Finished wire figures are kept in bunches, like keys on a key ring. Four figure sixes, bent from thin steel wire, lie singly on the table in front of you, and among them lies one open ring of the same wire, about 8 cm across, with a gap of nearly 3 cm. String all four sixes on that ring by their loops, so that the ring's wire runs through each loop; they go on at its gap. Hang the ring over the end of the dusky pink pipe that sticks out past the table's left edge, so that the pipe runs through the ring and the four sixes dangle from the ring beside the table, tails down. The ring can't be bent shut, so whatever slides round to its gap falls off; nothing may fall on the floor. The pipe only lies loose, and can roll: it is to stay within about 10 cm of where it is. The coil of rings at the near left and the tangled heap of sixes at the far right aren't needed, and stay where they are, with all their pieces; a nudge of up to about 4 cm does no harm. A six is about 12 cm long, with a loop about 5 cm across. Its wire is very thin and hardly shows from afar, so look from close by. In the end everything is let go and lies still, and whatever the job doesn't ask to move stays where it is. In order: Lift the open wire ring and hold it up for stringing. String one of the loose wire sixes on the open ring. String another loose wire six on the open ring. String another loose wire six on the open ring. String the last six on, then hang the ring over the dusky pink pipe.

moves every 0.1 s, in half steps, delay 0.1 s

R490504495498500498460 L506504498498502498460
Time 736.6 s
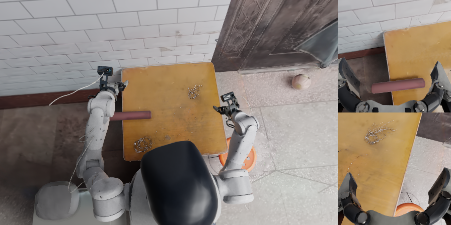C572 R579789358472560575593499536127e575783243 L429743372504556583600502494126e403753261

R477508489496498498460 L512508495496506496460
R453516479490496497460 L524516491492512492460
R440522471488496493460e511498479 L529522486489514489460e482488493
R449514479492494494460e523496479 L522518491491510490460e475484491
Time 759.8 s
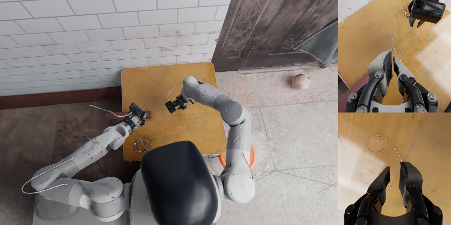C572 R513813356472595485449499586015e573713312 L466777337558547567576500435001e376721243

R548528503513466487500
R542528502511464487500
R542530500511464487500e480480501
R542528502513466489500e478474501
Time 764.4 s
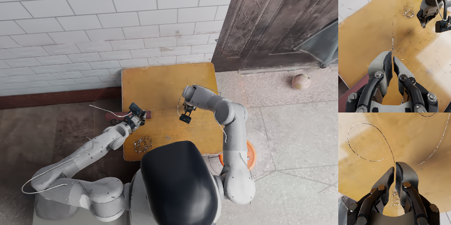C572 R530824357498600496411500546001e565706312 L466777337558547567576500435001e376721243

R464436498489534513500
R464436498489536513500e502464494
R462434500489534513500e496460494
R468438504491534511500
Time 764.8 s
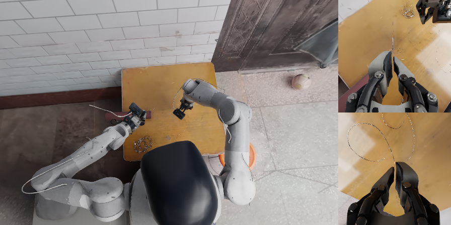C572 R523812355486598488426498567001e567700312 L466777337558547567576500435001e376721243

R464442506491536511500
R458442508489534513500
R455444512489534513500e480472493
R455446520491536513500e470472494
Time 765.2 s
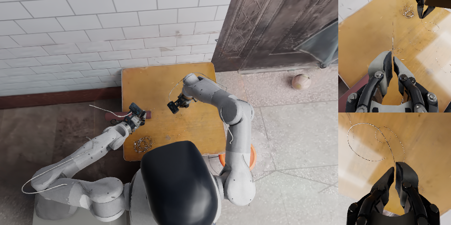C572 R514801354474595484446500584001e567695311 L466777337558547567576500435001e376721243

R461450524490534509500
R461452524490534509500
R455452522491534511500
R457448522489534511500
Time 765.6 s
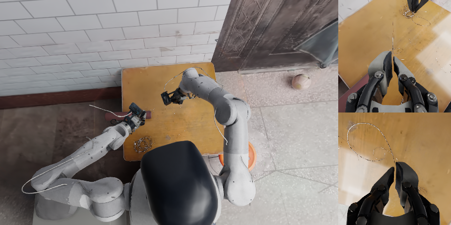C572 R504791357462591484470504595001e561691310 L466777337558547567576500435001e376721243

R459448522489534511500
R459452516490534509500
R460452508490534509500
R468460500490530509500e526482495
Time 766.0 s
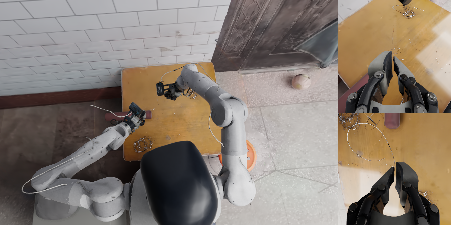C572 R494781360450586486495512599001e558688308 L466777337558547567576500435001e376721243

R476468495492524506500e538488498
R475474489494516508500
R481478487496510506500
R494486494498506504500
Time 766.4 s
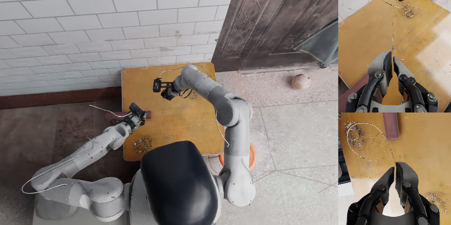C572 R490776359445583490509518598001e561685307 L466777337558547567576500435001e376721243

R498496500e512500499
R496502502
R494504500
R500500500
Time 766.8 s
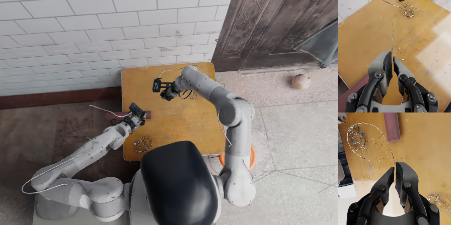C572 R489776358444582490511519598001e563685307 L466777337558547567576500435001e376721243

R500500500
hold
hold
R500496502
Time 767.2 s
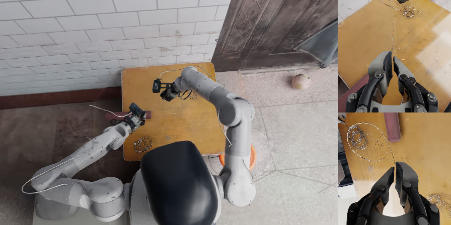C572 R489777357444582490511519598001e563685307 L466777337558547567576500435001e376721243

R500496502
R498496502
R498498502
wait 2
R496510496502496500500
R491518488504494500500
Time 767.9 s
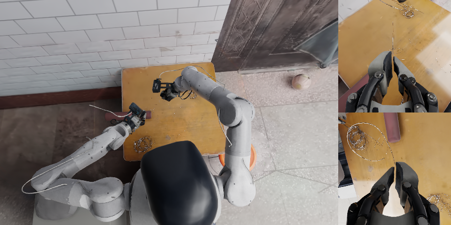C572 R489776358444582491510517598001e563685308 L466777337558547567576500435001e376721243

R487534483
R487546481500496500500
R491556484e511542515
R495560488e513548515
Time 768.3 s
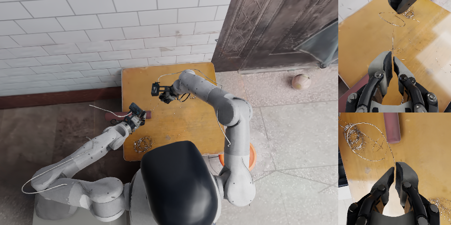C572 R487783356444583491507515599001e562688308 L466777337558547567576500435001e376721243

R498562494
R500566496
R506562492
R507556486e510538507
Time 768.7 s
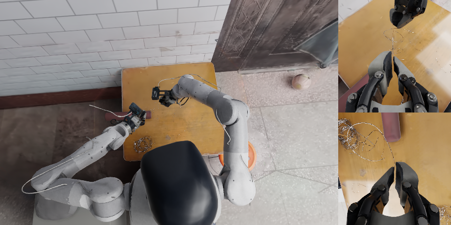C572 R487794355444582491507515599001e563696311 L466777337558547567576500435001e376721243

R505534490e514526505
R501518490
R506502498500500500516
R514496501500500500516
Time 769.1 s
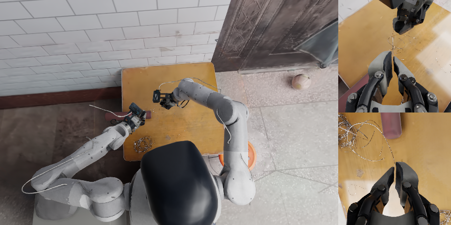C572 R488800354444583491507516599002e564700312 L466777337558547567576500435001e376721243

R520490507500500500512
R527488509
R524498499502496498500
R517508489504490496500
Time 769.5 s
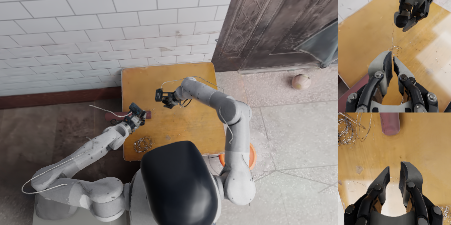C572 R491798355444583491507515599015e567699312 L466777337558547567576500435001e376721243

R522520471505480490500
R532528460509474487500e516500499
R535532452509468485500e520500499
R535534448509468485500
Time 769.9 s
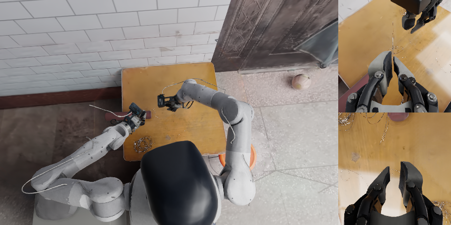C572 R497802350453587489492508599015e568698311 L466777337558547567576500435001e376721243

R535536444511466485500
R539534448511466485500
R539534448511466483500
R537534448511466483500
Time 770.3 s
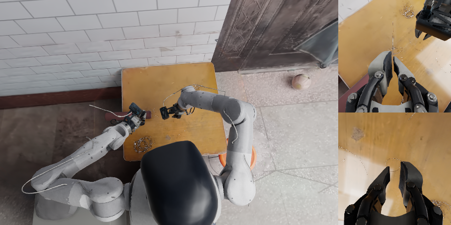C572 R506810339467594487466501594015e570697311 L466777337558547567576500435001e376721243

R529534442511464483500
R523534439511464483500e496500500
R516534433511464483500e492504500
R506532430511466485500
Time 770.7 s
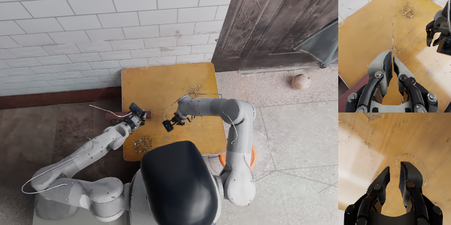C572 R511816330480597490446498584015e568695311 L466777337558547567576500435001e376721243

R504532434509468485500
R507528444507472488500
R510524455505478490500
R506524466505480490500
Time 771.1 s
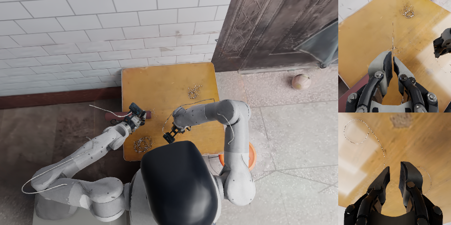C572 R511821320491599494429497571015e563696311 L466777337558547567576500435001e376721243

R505524476506484492500
R505522480504486494500e488518503
R507518484502490494500e494516502
R503514484502492496500
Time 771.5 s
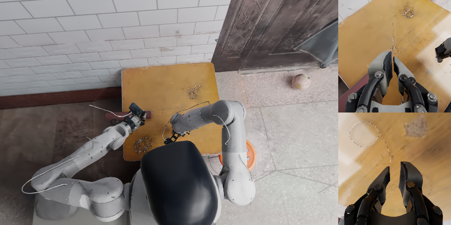C572 R512825316496600498422498563015e560697311 L466777337558547567576500435001e376721243

R501510488502494496500
R501512490500494496500
R502514494500492496500
R504516496502492496500
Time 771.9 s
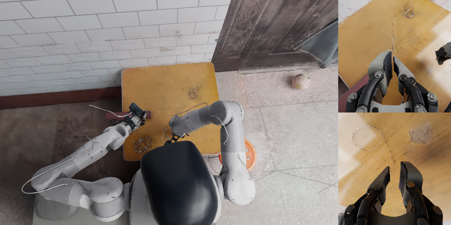C572 R512827314498600499419499559015e558699311 L466777337558547567576500435001e376721243

R504512496
R504508498
R502504500
hold
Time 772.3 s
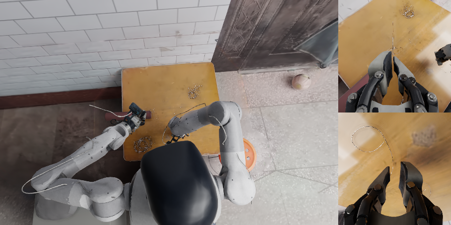C572 R512829314500600500418500557015e556700311 L466777337558547567576500435001e376721243

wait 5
R504506502
R506516504
R504518502
R502512500
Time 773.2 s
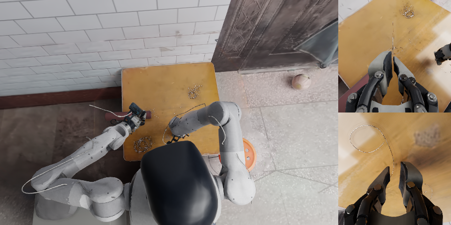C572 R513831314500600500418500557015e556701311 L466777337558547567576500435001e376721243

R500506500
R500508500
R500506500
R500504498
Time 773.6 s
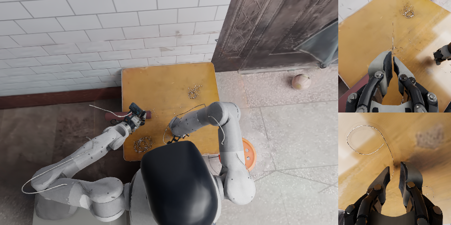C572 R513833315500600500418500557015e556703312 L466777337558547567576500435001e376721243

R498506500500500500485
R498508500500500500485
R500506500500500500493
hold
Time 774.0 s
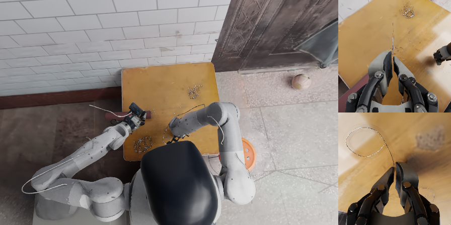C572 R513833315500600500418500557001e556704312 L466777337558547567576500435001e376721243

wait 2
R502488498
R502472498
R495448510498506504499
R489438523494514506499
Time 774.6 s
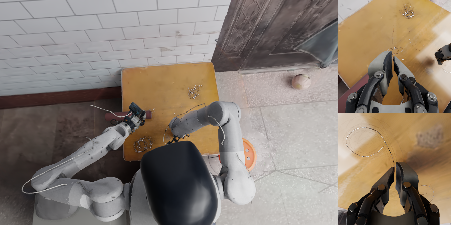C572 R513830314500600499418500557001e557701312 L466777337558547567576500435001e376721243

R480434543493524510499e548474497
R475436555491530515499e550484497
R470436566489534517499
R472436566489536517499
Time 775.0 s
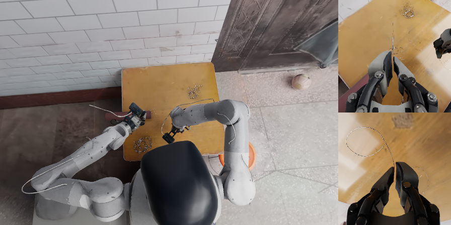C572 R510818322492599493429500571001e565696311 L466777337558547567576500435001e376721243

R472436568489536517499
R474436566489536517499
R472436568489536517499
R472436568489534515499
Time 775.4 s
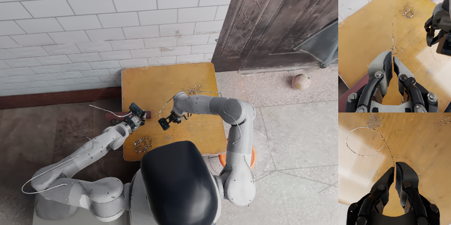C572 R504806334478597487450501587001e569694310 L466777337558547567576500435001e376721243

R474434568489534515499
R476434567489536515499e510502499
R476432567489536515499e510504499
R473436564489536517499
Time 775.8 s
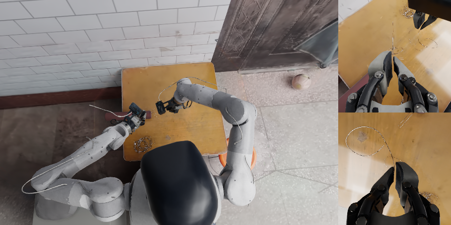C572 R499794346465593485474506596001e570693310 L466777337558547567576500435001e376721243

R473436562489534517499
R475438561489534515499
R472442544489532515499
R471448526489532515499e518502499
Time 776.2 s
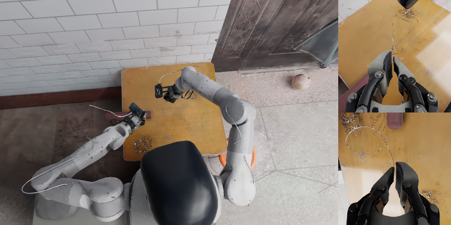C572 R494781358452587487498513599001e570694310 L466777337558547567576500435001e376721243

R476460505493522510499e526500499
R477472489494514508499
R485486485496506504499
R494494494
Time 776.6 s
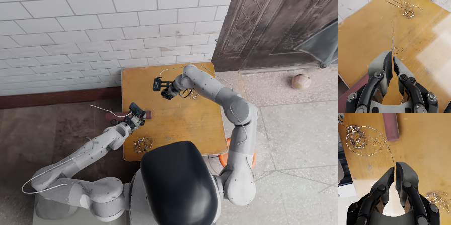C572 R489775358445583491512519598001e572694310 L466777337558547567576500435001e376721243

R496500500
R494504500
R500500500
R500500500
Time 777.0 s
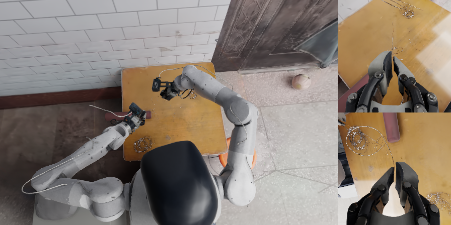C572 R489775358445583491512519597001e572694310 L466777337558547567576500435001e376721243

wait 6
R494510494
R489520487
R487538483
R489546483500498500499
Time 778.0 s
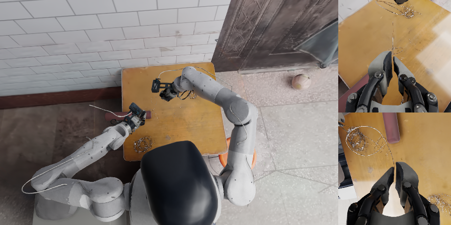C572 R487778358444582491512518598001e572695310 L466777337558547567576500435001e376721243

R493556486
R495558490
R502564496e500548508
R506568500e502554508
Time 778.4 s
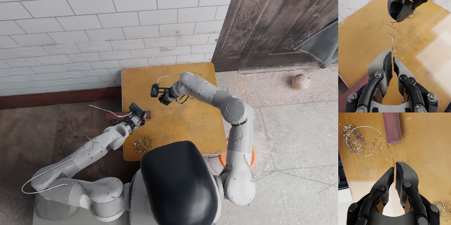C572 R486788356444583491511518598001e570700311 L466777337558547567576500435001e376721243

R506562494
R503552490
R506534492
R506520496
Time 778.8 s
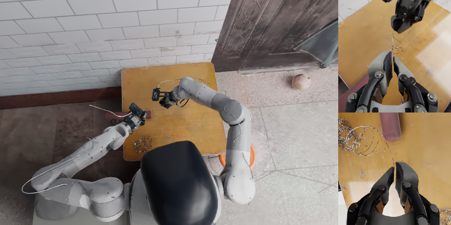C572 R487799354444582491511518598001e571707312 L466777337558547567576500435001e376721243

R510504501500502498515
R514496503500500498515
R522490507500500500512
R529486510
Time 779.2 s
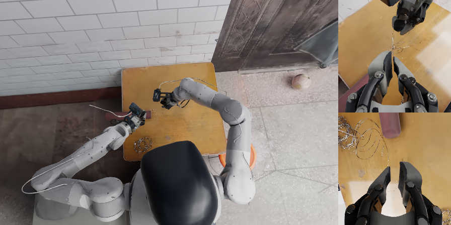C572 R488800354444583491511518598014e571708312 L466777337558547567576500435001e376721243

R527496509502494498500
R520504503506488496500
R524516501510478491500e502512500
R534522498511470487500e500516500
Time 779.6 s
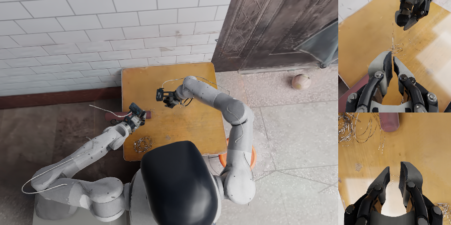C572 R493799356447584490504515599015e573707312 L466777337558547567576500435001e376721243

R536526498511468489500
R536526498511466489500
R538528498511466487500
R538528498511466487500
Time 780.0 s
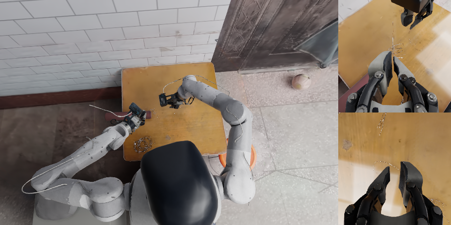C572 R501804355458590486481506598015e573709312 L466777337558547567576500435001e376721243

R538528496511466487500
R538528496511466487500
R536526496511464489500
R534526496511466489500
